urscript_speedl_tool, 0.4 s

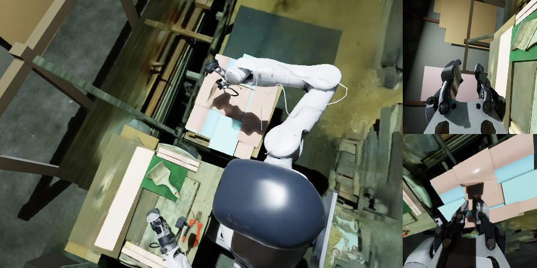R 104 1062 554, -25 94 23, 69 0 72, 8. L -212 1056 -72, -43 0 90, 16 98 8, 29. Camera 1296, 0 96 26, 100 0 0

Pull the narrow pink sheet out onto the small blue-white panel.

speedl(in_tool([0.038, 0.125, 0.011, -0.23, 0.11, 0.44]), a=5) # right
rq_move(255) # right
speedl(in_tool([0.000, 0.000, 0.000, 0.00, 0.00, 0.00]), a=5) # left
rq_move(191) # left
